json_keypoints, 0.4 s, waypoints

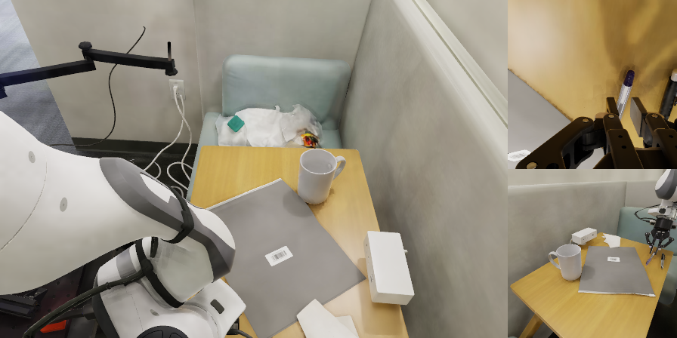R 366 -100 23, 4 47 -88, -100 8 -1, 20. Camera 435 -380 713, 5 70 -71, 100 -8 0
{"arm": {"points": [360.5, -156.4, 128.6, 385.7, -101.7, 23.0, 346.2, -98.6, 22.6]}}

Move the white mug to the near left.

{"arm": {"points": [371.3, -131.4, 184.8, 402.1, -82.6, 76.8, 354.3, -75.8, 77.1]}}
